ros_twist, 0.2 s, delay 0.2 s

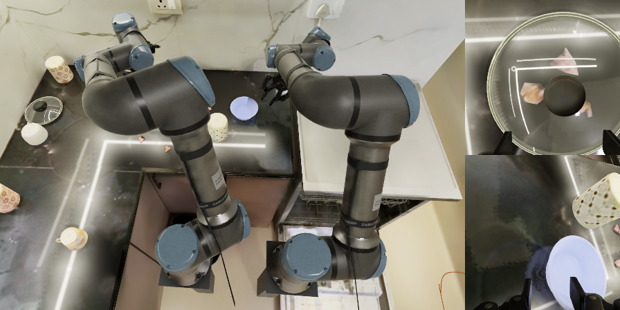R 631 -81 86, -34 54 -77, 20 84 50, 41. L 632 405 108, 0 0 -100, 0 -100 0, 87. Camera -145 17 977, 49 3 -87, 6 -100 1

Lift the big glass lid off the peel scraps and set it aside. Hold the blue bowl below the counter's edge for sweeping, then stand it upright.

right_twist: {linear: {x: -0.001, y: -0.001, z: 0.002}, angular: {x: 0.00, y: 0.00, z: 0.00}}
right_gripper: {position: 0.042}
left_twist: {linear: {x: -0.005, y: 0.002, z: 0.001}, angular: {x: 0.00, y: 0.00, z: 0.00}}
left_gripper: {position: 0.087}
